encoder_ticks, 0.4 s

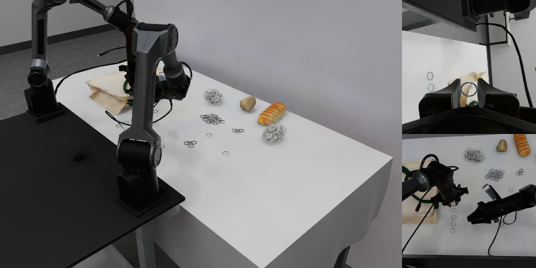R joints 28 120 -55 94 63 -46, 209 71 165, -26 89 -38, 8 41 91, 21. L joints -29 106 -65 4 56 -49, 290 161 132, -1 2 -100, -32 95 2, 21. Camera -383 -967 727, 56 64 -52, 75 -66 0
2364,3412,1423,3118,2770,1520,21,1717,3251,1304,2093,2684,1494,21

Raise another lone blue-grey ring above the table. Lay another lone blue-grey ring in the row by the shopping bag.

2364,3412,1423,3118,2770,1520,17,1806,3505,1037,2136,2700,1581,10
